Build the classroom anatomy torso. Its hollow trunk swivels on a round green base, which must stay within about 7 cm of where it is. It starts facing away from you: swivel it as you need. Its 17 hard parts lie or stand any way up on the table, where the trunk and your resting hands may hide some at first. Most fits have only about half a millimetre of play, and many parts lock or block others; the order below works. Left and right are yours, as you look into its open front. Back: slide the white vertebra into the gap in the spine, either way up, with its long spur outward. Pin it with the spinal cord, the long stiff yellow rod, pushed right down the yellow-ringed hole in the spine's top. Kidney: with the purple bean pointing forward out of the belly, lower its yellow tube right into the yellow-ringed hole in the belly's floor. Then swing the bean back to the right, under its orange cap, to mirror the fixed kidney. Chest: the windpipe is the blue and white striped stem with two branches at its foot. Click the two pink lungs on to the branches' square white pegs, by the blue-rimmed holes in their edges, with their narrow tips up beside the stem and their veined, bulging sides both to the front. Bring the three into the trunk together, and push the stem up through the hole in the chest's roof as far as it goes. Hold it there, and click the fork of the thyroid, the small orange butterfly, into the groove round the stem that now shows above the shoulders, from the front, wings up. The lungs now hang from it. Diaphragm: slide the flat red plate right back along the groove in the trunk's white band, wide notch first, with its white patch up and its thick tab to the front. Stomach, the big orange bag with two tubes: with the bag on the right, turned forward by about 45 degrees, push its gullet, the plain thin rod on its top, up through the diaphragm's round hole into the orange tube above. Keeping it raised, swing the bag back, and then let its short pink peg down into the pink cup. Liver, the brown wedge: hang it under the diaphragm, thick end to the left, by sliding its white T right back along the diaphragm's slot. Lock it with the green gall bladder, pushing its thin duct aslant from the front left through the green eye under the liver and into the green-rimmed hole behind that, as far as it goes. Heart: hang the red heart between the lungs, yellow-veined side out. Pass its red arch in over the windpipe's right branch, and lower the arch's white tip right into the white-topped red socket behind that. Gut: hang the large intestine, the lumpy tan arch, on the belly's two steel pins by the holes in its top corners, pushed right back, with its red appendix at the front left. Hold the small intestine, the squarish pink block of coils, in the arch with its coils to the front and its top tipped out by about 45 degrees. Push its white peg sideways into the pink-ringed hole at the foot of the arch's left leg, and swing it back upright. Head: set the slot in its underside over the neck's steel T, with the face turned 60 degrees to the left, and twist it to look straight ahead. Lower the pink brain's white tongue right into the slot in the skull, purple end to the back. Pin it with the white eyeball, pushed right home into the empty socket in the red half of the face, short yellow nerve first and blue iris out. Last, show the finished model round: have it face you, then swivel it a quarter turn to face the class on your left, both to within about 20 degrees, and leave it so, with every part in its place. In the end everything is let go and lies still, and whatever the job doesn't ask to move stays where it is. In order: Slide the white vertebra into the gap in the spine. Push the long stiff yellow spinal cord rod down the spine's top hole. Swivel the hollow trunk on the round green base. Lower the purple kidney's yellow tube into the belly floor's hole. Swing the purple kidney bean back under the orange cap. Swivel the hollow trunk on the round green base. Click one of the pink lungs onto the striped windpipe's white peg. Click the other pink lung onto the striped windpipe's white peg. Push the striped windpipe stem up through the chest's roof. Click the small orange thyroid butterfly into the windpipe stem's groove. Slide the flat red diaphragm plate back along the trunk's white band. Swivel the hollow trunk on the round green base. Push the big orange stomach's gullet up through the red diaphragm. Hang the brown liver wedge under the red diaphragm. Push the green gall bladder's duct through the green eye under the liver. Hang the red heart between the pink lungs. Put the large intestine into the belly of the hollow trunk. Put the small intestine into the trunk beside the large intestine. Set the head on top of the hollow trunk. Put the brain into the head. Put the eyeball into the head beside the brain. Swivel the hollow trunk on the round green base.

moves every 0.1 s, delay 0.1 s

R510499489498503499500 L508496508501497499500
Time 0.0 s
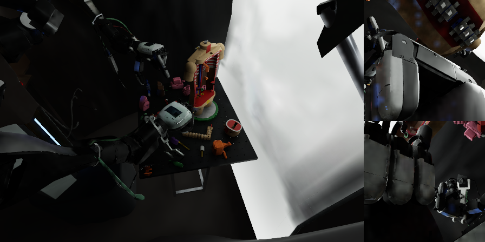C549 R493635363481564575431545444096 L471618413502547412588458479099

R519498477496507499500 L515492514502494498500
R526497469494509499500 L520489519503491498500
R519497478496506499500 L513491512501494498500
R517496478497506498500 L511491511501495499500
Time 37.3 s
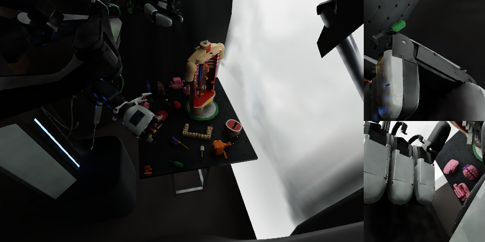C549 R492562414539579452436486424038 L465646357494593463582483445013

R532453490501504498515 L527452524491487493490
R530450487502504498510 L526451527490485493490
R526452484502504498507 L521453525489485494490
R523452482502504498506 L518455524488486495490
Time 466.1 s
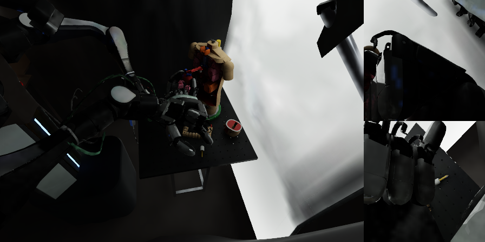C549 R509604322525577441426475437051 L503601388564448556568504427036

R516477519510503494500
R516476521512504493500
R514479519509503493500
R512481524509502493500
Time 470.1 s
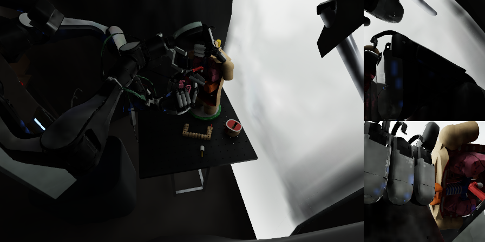C549 R520582375553585503433544441076 L504600389564448556568505427036

R500499497500500500510 L505494503
R500499498500500500507 L505493503
R500500499500500500505 L505493504
R500499499500500500505 L505493504
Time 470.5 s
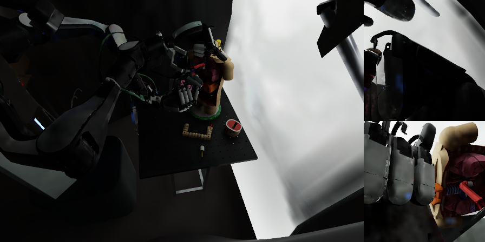C549 R520582374552585503432544441085 L505598390564448556568505427036

R500499499 L505493504
R500500500 L504495503
L502497501
hold
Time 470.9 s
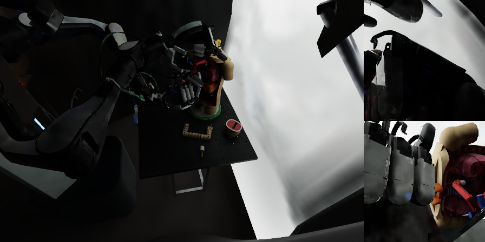C549 R520582374552585503432544441086 L507596391564448556568505427036

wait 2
L501501503
L501502506500499499490
L502503509
L502503509
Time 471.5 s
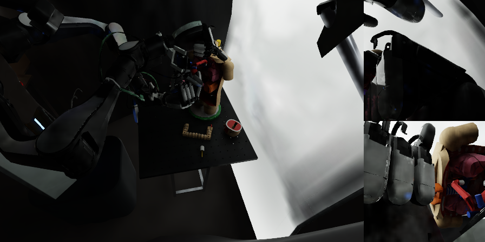C549 R520582374552585503432544441086 L507596392564448557568504427036

L503503507
L504501505
L504500505
L505500505
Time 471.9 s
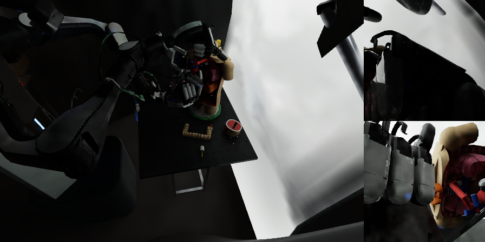C549 R520582374552585503432544441086 L508597394564448557568504427036

L505500505
L505500505
L505500504
L505500504
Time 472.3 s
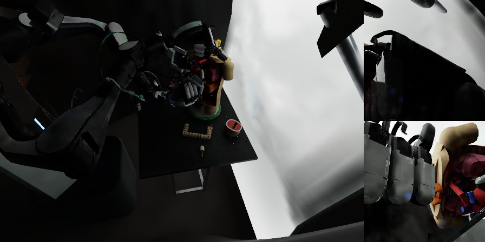C549 R520582374552585503432544441086 L510597396564448557568504427036

L505499504
L505499504
L505499504
L505499505
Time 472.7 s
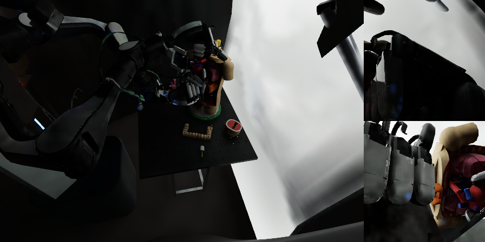C549 R520582374552585503432544441086 L512597397564448557568504427036

L503499503
L501499502
hold
hold
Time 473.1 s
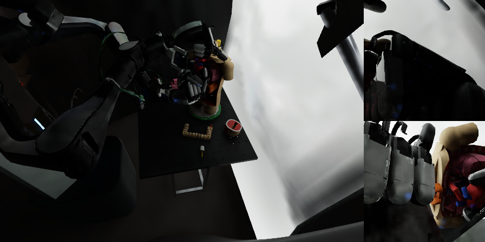C549 R520582374552585503432544441086 L513597398564448557568504427036

L501499501
L503499502501500499490
L504500503
L504500504502500500490
L503500503
L503500503
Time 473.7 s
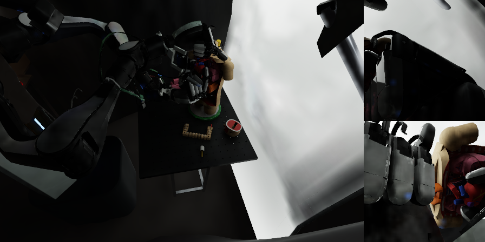C549 R520582374552585503432544441086 L514597399564447556568505427036

L503500503
L504500503501500500490
L504500503
L503499504502500500490
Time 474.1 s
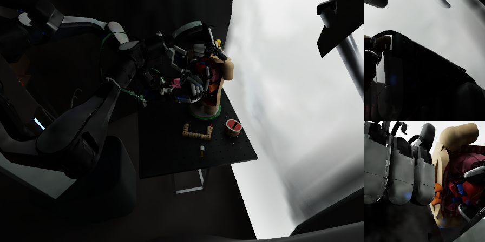C549 R520582374552585503432544441086 L515597400564446555568506427036

L502499503
L501499502
hold
hold
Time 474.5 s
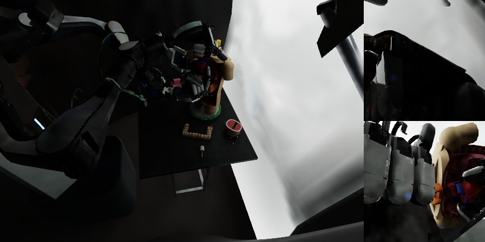C549 R520582374552585503432544441086 L516597401564446554568507427036

hold
L500501500
L500502500
L500503500
L500503500
L500503501
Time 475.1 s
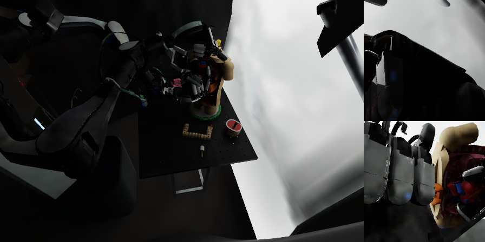C549 R520582374552585503432544441087 L516597401564445554568507427036

L500504500
L500504500
L500504501
L500504500
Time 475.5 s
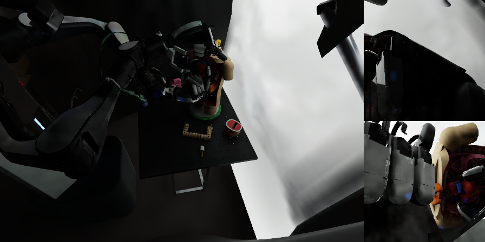C549 R520582374552585503432544441087 L516598401563445554568507427036

L500505500
L500504500
L499503499
L499502499
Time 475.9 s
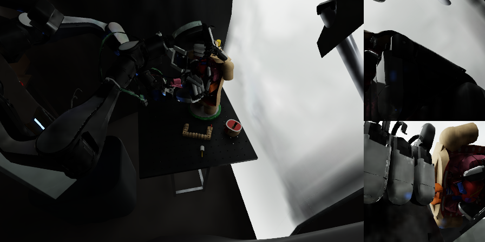C549 R520582374552585503432544441087 L516598402563445555568507427036

L499502499
hold
hold
hold
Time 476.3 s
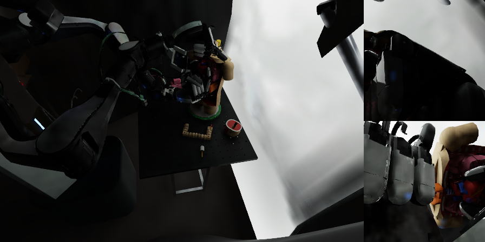C549 R520582374552585503432544441087 L516599401564445554568507427036

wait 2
L501500500
L502499500
L502501500
L502502500
L501502500
L500502500
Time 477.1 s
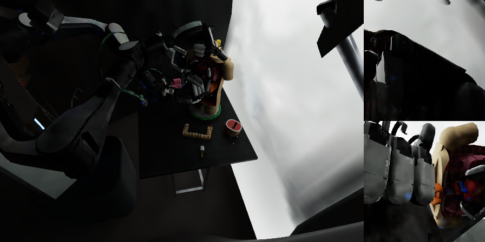C549 R520582374552585503432544441087 L517599401563445555568506427036

L500503501
L500503501
L500503500
L500503500
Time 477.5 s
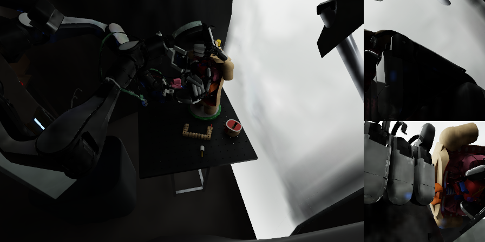C549 R520582374552585503432544441087 L517599401563445555568506427036

L500503500
L500503500
L500503500
L500503500
L500502500
L500502500
L500502500
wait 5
L500500500499500502490
L500499500497500503490
L501500501496500505490
L501500500496500505490
L500499500497500503490
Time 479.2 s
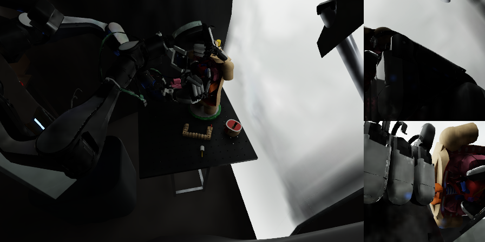C549 R520582374552585503432544441087 L517600402565449556568507427036

L500497499
L500493499
L500493500
L500493500
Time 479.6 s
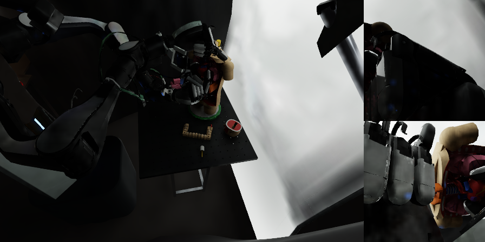C549 R520582374552585503432544441087 L517601401567451556568509427036

L500494500
L500495500
L500497500
L500497500
L500498500
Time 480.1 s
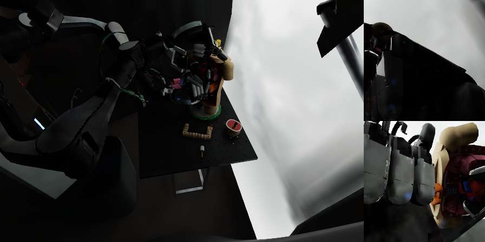C549 R520582374552585503432544441087 L517601401567452557568508427036

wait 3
L500501500
L500502500
L500502500500500499490
L499503499
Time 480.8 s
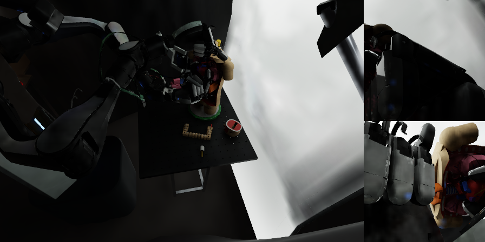C549 R520582374552585503432544441087 L517601401566452557568507427036

L499502500501500499515
L499502501501500500515
L499502501501500500509
L499502500501500500507
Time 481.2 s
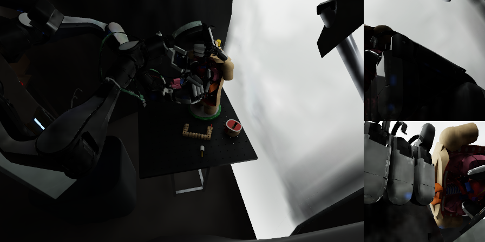C549 R520582374552585503432544441087 L516600401566451557568506427040

L500502500500500500505
L500502500500500501505
L500502500
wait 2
L498501499
L496501497
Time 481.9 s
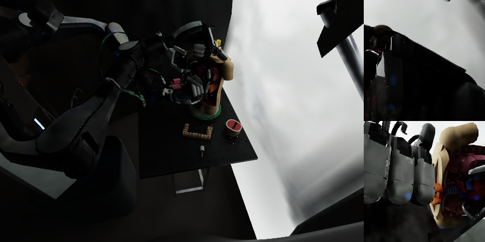C549 R520582374552585503432544441087 L516601401566451557568507427042

L494502496
L494501496
L494501496
L494501496
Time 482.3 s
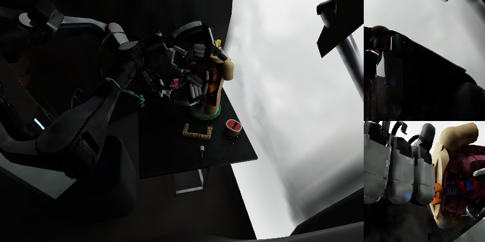C549 R520582374552585503432544441087 L514601400566451557568507427042

L491501494
L488501492
L488501491
L493501494
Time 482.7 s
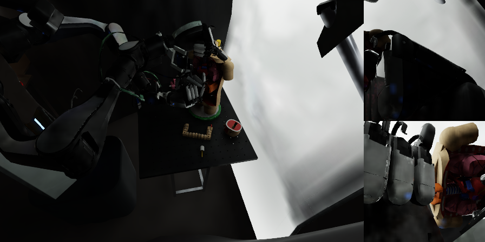C549 R520582374552585503432544441087 L511602397566450557568507427042

L495501496
L494501496
L493501495
L493501495
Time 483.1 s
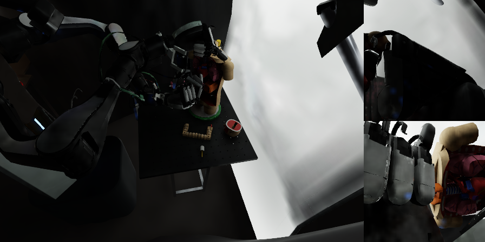C549 R520582374552585503432544441087 L509602396566450557568507427042

L493501495
L494501495
L497500497
L499500498
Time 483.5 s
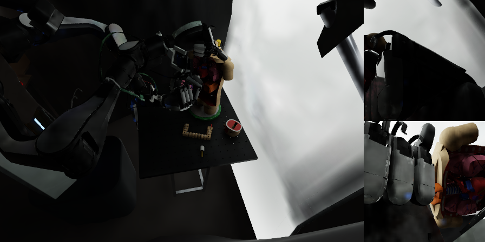C549 R520582374552585503432544441087 L506602395566450557568507427042

hold
hold
R499509496503502503460 L489499510502500499540
R498518492506505507460 L478499521505499498540
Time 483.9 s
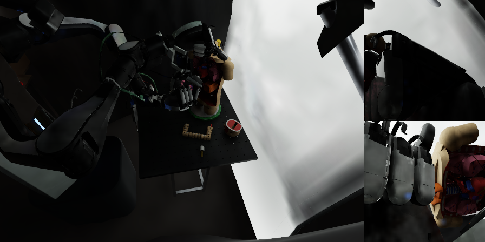C549 R520582374552585504432544441083 L506602394566450556568507427046

R498523489506507508460 L474500528506497497533
R498524489507507509475 L476499533506496497520
R497524490507507509488 L475497532507497497512
R497522490506507508500 L476496530507497497508
